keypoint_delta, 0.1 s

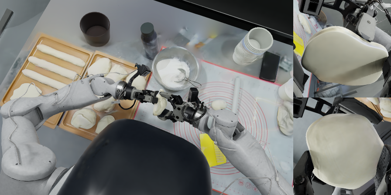R 52 797 179, -83 36 43, -4 73 -68, 84. L 54 794 191, 95 -17 -27, -25 -93 -26, 102. Camera 1024, 0 97 24, 100 0 0

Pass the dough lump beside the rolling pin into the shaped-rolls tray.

R500500500500507493500492507 L500500500503512503497488497
